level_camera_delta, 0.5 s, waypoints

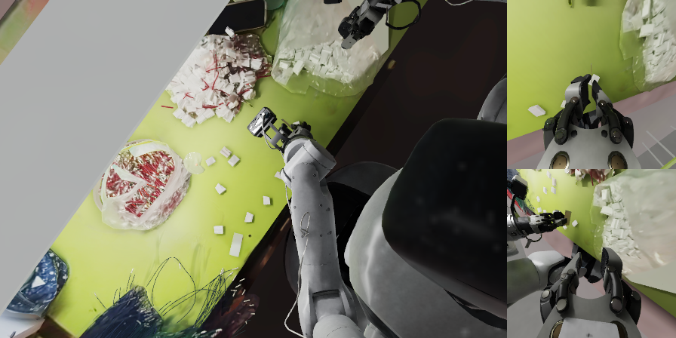R 219 1059 381, -46 76 -45, 18 58 80, 35. L 100 1164 185, -6 88 47, 62 -33 71, 1. Camera 1210, 0 100 7, 100 0 0

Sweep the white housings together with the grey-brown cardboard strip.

R500500500500500500501 L536506515500500499499
